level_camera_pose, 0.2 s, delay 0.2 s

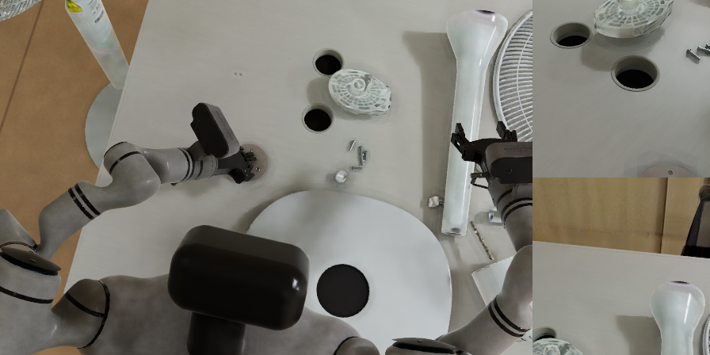R 354 1033 359, -3 58 81, 100 -1 5, 64. L -33 1216 368, 54 79 29, 48 -1 -88, 6. Camera 1253, 0 97 26, 100 0 0
R588758340497558581600499505064 L492804342554579529548499412006

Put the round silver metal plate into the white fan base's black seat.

L497793332560578515525500403000
